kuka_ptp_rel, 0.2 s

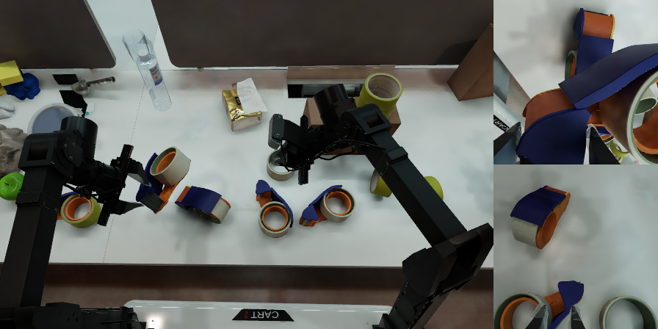R joints 22 108 104 -64 -38 -53, 359 -44 217, 5 69 -72, 99 -10 -2, 16. L joints 6 84 89 -87 23 -70, 273 256 216, 12 -38 -92, 95 -23 22, 41. Camera -2 5 852, 48 3 -88, 2 -100 -3

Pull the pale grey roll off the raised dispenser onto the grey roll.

R: GRIP(14.7)
L: PTP_REL {A1 -4.60, A2 0.55, A3 1.38, A4 1.54, A5 0.16, A6 5.42}
L: GRIP(0.0)
